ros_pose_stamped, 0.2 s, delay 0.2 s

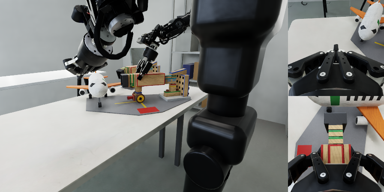R 442 -40 138, 27 43 -86, 85 -53 0, 64. L 350 332 210, 82 -7 -57, -8 -100 1, 0. Camera -131 587 296, 62 -73 -29, -77 -64 0
right_pose: {position: {x: 0.4419, y: -0.0396, z: 0.1380}, orientation: {x: -0.844, y: -0.465, z: -0.232, w: 0.130}}
right_gripper: {position: 0.0642}
left_pose: {position: {x: 0.3504, y: 0.3320, z: 0.2098}, orientation: {x: 0.885, y: -0.032, z: 0.464, w: 0.020}}
left_gripper: {position: 0.0000}

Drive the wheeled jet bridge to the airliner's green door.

right_pose: {position: {x: 0.4613, y: -0.0088, z: 0.1370}, orientation: {x: -0.844, y: -0.466, z: -0.231, w: 0.128}}
right_gripper: {position: 0.0546}
left_pose: {position: {x: 0.3503, y: 0.3321, z: 0.2097}, orientation: {x: 0.885, y: -0.033, z: 0.463, w: 0.020}}
